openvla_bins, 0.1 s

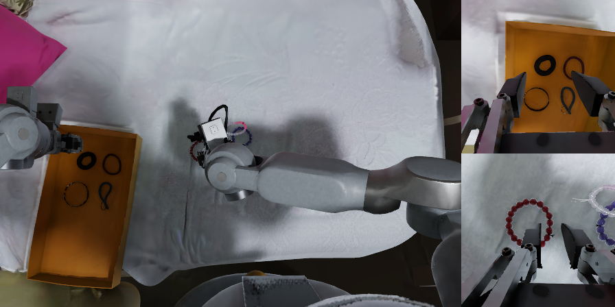R -47 -11 1125, -15 -13 98, 94 -33 10, 25. L -362 -15 998, 0 5 100, 100 0 0, 55. Camera 1099, 0 -31 -95

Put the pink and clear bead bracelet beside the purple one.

133 124 117 126 122 111 67 128 128 128 128 128 128 145
